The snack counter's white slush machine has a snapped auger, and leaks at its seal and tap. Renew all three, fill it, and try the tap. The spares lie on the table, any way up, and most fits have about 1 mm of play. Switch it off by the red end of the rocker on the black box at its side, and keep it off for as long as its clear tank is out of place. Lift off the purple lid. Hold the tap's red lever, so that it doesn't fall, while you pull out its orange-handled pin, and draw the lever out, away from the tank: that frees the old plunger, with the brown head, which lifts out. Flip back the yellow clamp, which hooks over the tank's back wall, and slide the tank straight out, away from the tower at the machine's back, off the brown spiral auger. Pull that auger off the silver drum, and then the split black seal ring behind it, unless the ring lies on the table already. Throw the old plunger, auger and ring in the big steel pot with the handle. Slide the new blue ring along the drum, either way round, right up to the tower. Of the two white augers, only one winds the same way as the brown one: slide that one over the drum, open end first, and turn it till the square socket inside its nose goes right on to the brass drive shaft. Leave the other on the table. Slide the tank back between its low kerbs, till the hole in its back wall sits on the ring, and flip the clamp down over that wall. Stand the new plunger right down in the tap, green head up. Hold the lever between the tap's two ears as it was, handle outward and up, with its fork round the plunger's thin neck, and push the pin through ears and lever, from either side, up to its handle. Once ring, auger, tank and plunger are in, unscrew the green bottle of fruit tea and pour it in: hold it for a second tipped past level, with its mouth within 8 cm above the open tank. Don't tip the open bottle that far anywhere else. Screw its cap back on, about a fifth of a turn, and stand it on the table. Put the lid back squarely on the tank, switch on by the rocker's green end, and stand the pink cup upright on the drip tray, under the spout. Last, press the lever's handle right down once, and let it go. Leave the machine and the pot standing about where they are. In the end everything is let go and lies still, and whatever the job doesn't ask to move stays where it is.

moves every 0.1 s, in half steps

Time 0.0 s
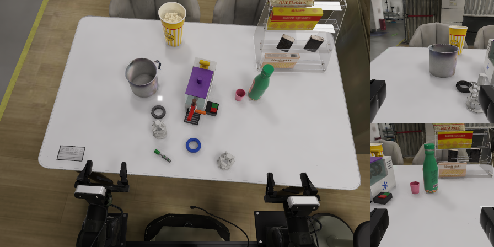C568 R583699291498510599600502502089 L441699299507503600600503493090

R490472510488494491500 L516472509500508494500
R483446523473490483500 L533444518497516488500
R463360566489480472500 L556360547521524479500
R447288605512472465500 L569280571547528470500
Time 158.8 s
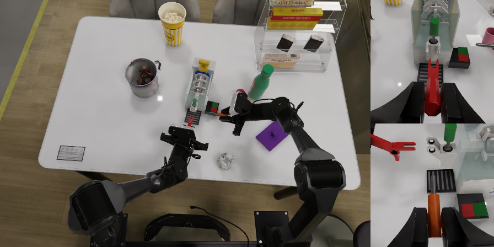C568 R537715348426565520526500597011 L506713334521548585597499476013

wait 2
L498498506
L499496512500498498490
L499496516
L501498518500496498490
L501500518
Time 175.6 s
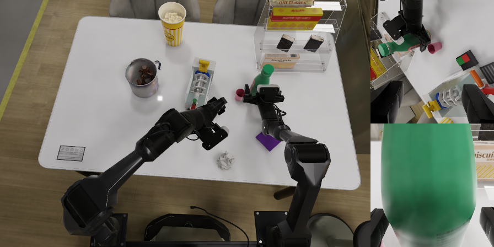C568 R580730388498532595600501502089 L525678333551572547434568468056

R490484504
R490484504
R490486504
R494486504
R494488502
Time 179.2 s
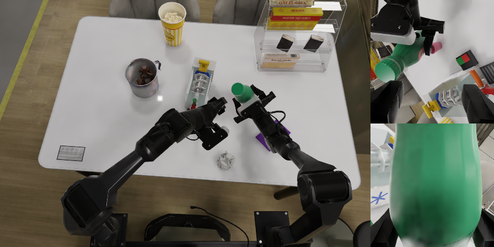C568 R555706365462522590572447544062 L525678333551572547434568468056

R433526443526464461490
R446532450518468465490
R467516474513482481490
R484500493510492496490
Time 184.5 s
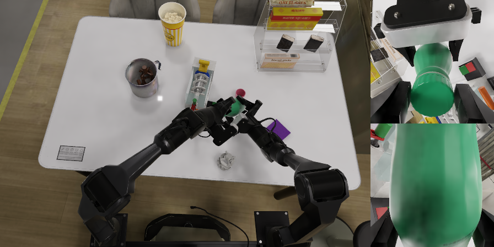C568 R546710357450522584552431550061 L534689340550572548434568467040

L500500500500500502489
L500502502500500502489
L500502502492488492490
L500500502483476481490
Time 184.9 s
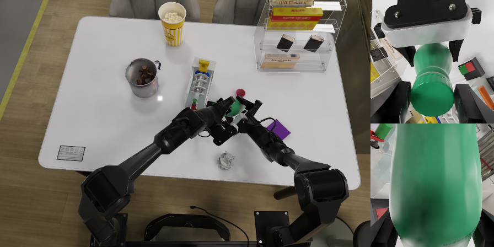C568 R545710357449522583553431550061 L534689340550572548436568465040

L500500502466454466490
L500500502454438454490
L502500502441424443490
L502500502437416437490
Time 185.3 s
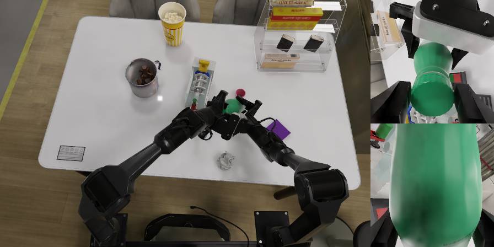C568 R545710357449522583552431550061 L533689340550572548463568437040

L502498502439418439490
L504498502443422441490
L502498504452434450490
L502500506458444458490
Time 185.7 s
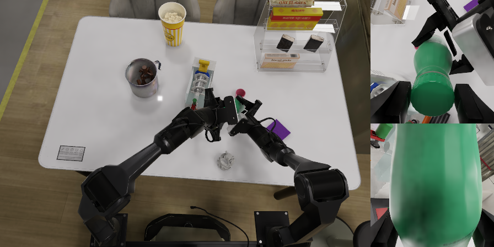C568 R546710357449522584552430550061 L533689340551571548522544413040

L502502504468456467490
L502504502475466475490
L502506502483480485490
L502506502492490492490
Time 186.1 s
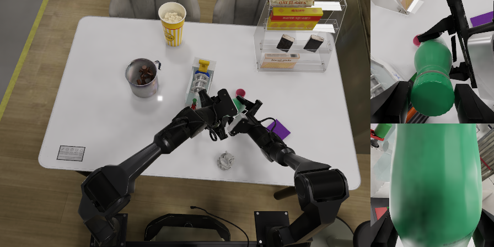C568 R546710357450522584552430549061 L533689340551571548542528414040

L502506502
L504506502
L496502494498500502490
L489498484
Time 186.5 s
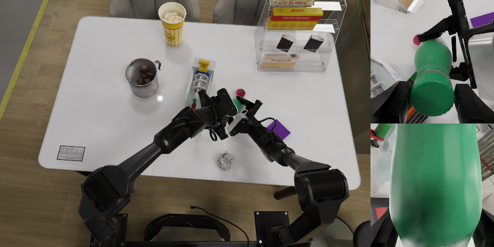C568 R546710357450522584552430549061 L533689339551571548544527414040

L481488477496500504490
L475478471
L473472473500500502490
L477468477502502500490
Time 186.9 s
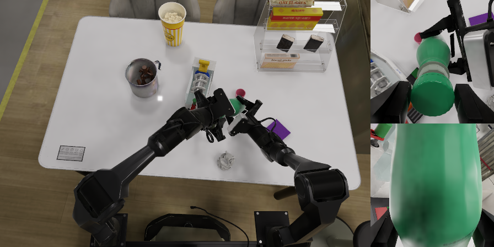C568 R546710357450522584552430549061 L529684336551571548544527414040

L487482485
L494498490
L498508494
L498510496
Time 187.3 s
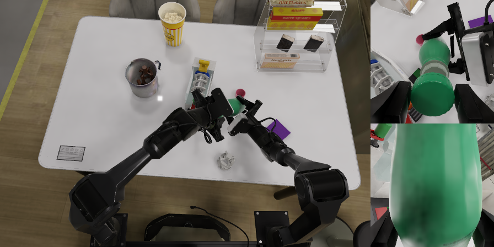C568 R546710357450522584552431550061 L528681335551571549544527415040

L498512496
L500510496
L500508496
L500506498
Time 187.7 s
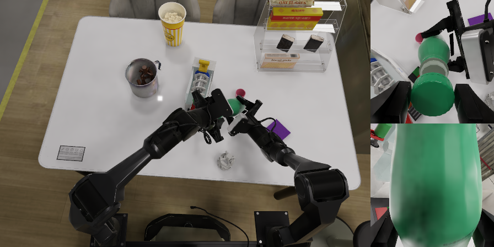C568 R546710357450522584552431550061 L528682335551571548544527414040

L500504498
hold
hold
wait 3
R493486526493502488490 L483500483502500498490
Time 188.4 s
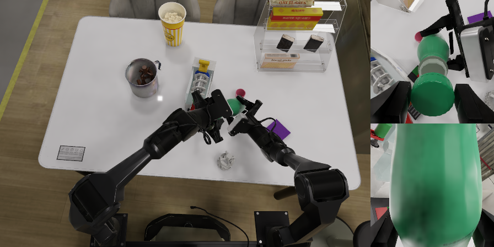C568 R546710357450523584552431550061 L527683334550572548543527414040

R486472553487506475490 L464502466
R490442581484514461490 L446504448
R490416593486520455490 L437506441
R496418588490522456490 L439502443
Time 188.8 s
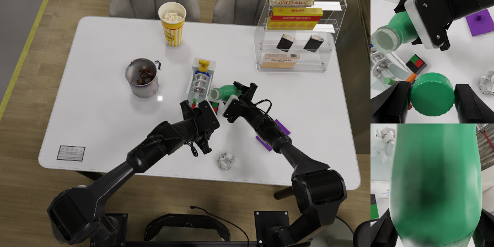C568 R544704370462539584541426553061 L518683325551571548543527414040

R500432578492522462490 L444500449
R503464562493518468490 L467500472
R506490550489516471490 L486506491
R518496543488520459490 L500512502
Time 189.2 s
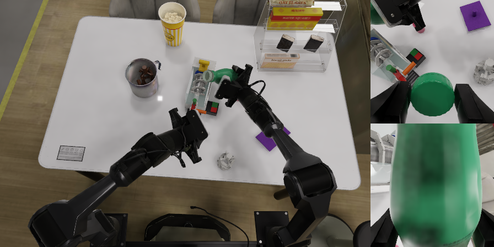C568 R543699381476548584534423554061 L512680320553569549543528414040

R526488543487524445490 L502516506496498504490
R545466530499526430490 L504516506
R563450515508524422490 L504516506
R572430505516522417490 L502514506
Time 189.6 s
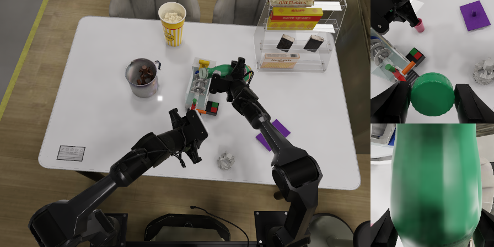C568 R545699386499554584512417554061 L512681320552570549544527414040

R574414501522524413490 L502512504
R556410499524520417490 L502508504
R540410496524518421490 L500504502
R522412495521512427490
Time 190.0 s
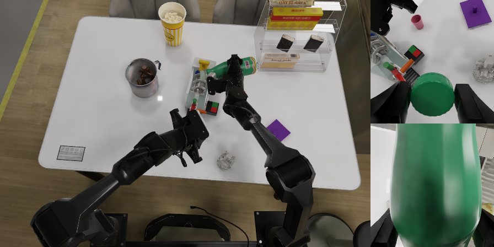C568 R547694386515546588486413547061 L512683320551571548544527414040

R514410491519512429490
R512420491517510437490
R512430493516510447490
R530436495514514459490
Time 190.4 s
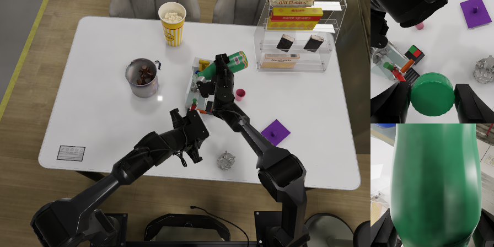C568 R538691387516539591463417542061 L512682320551571548544527414040

R546440494514518467490
R558438493515522473490
R560436493515522475490
R560436491515522477490
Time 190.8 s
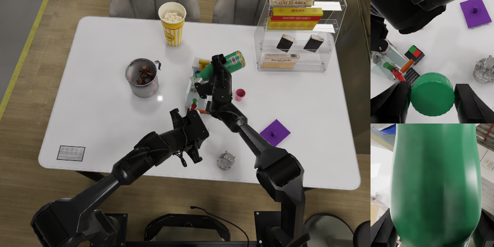C568 R536691387515538591459419541061 L512682320551571548544527414040

R560436493515522477490
R558440491513522479490
R552448492511520483490
R542462492509518488490
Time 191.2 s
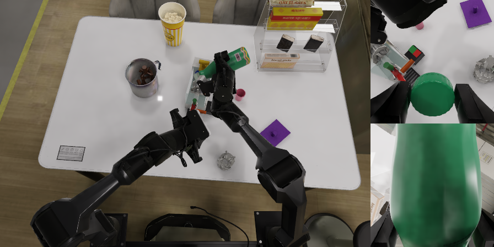C568 R540685387521532592455419539061 L512682320551571548544527414040

R532480493506514490490
R522494495502510494490
R514504497500508498490
R506506498
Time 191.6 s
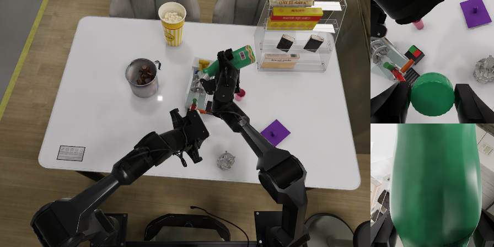C568 R543683386526530592454420539061 L512682320551571548544527414040

R502506500
R500506500
R500504502
R500504502
R500504502
R498504502
R498504500
R498504500
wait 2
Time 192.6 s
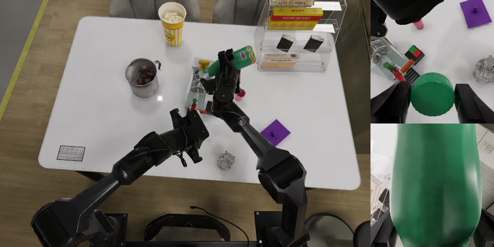C568 R544683386527530591455420540061 L512682320551571548544527414040

hold
hold
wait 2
R500520504495496518490
R500542506490492537490
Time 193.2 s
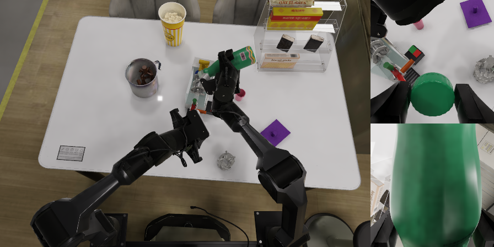C568 R543684386526532591458419540061 L512682320551571548544527414040

R494562506487490557490
R496566506483490569490
R488554503484490577490
R476538501486490581490
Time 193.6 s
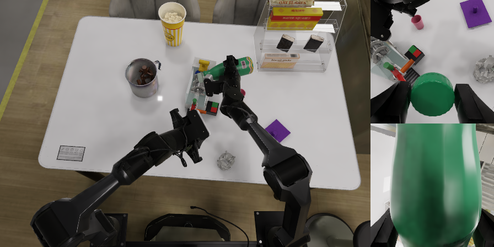C568 R544696387512547587485414549061 L512682320551571548544527414040

R460520500488488587490
R448508498492486588490
R444492495496484590490
R444478491502486592490
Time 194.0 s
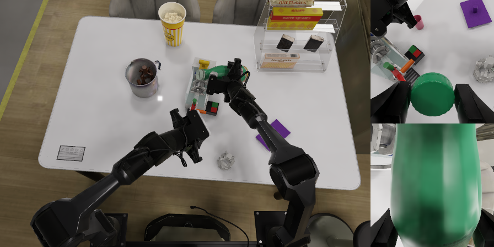C568 R541703386491556582518419556061 L512682320551571548544527414040

R459464480510486584490
R473450471520488575490
R480442467525488565490
R480440465527488559490
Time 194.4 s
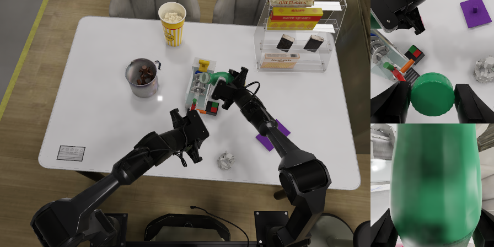C568 R541704379476552582537427557061 L512682320551571548544527414040

R494448450533486557490 L513498515
R509460434539486554490 L527496529
R518488423538486552490 L540496540
R522508423538488550490 L542500544
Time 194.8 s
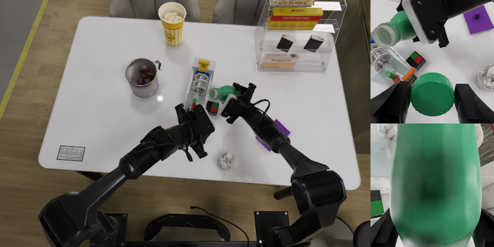C568 R544709365461541582543429556061 L517681324551571549544527414040

R515512437534488544490 L544498546
R508506452530490539490 L544494548
R503482482526496533490 L546498548
R502468502523502529490 L544504546
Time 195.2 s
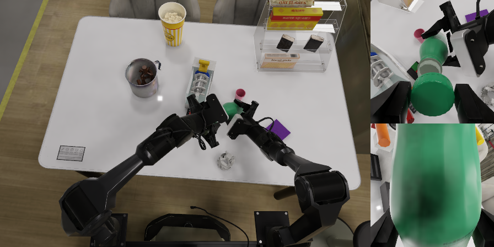C568 R545715355451535580543430557061 L524681331551571548544527414040

R505460514521506529490 L527504531
R507458518519508529490 L511500516
R507460518517510527490 L498492504
R507462516517510527490 L496486502
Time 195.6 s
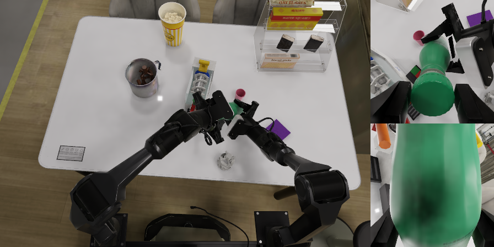C568 R545715355450533580544429556061 L528684335550572548544527414040

R505462516517510525490 L494486502
R503458514517508523490 L494486502
R501458512517504519490 L496490500
R498462508515502513490 L498490498
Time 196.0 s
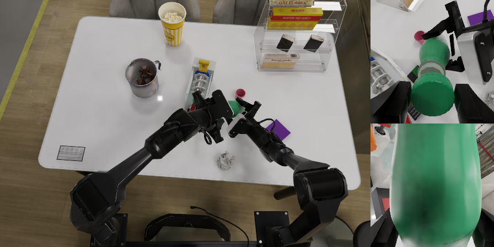C568 R546714357452527583551431552061 L528684335550572548543527414040

R496470504512500509490 L500492498
R494478502508498506490 L498492498
R494486500506498504490 L498492498
R496492500 L500494498
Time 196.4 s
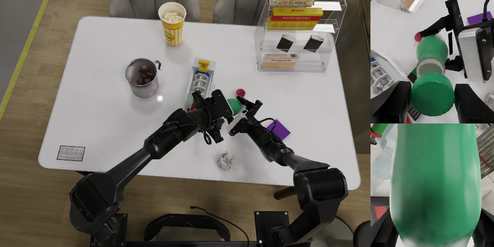C568 R546711357451522584553431549061 L528683335551572548543527414040

R498496498
hold
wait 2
L504508508
L511516516
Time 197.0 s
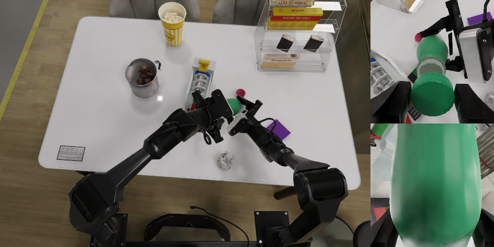C568 R546711357451521584554431548061 L528682335551571548544527414040

L517522521498498502490
L519528523
L517526519
L513524515498500504490
